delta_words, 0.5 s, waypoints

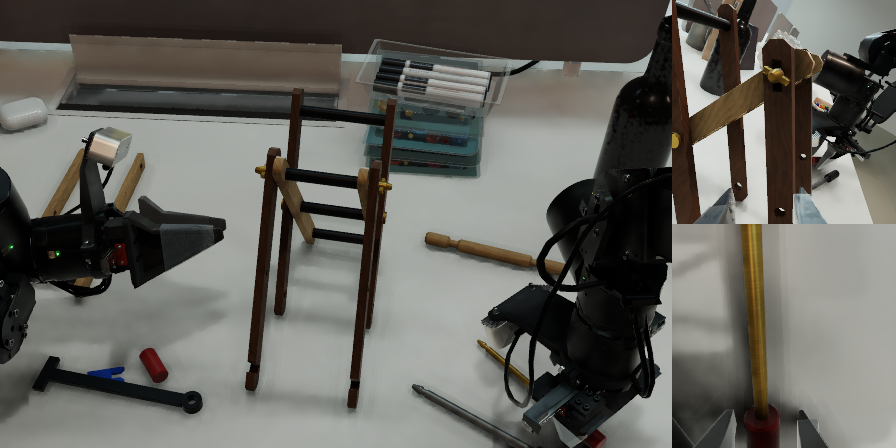R 216 612 386, 3 100 -4, 79 0 62, 32. L -112 493 508, 99 -6 12, 7 -52 -85, 28. Camera 625, 0 69 72, 100 0 0

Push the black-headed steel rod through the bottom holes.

R left 1 up 16 near 1 tipaway 0 close 32 L right 0 tipaway 0 close 1
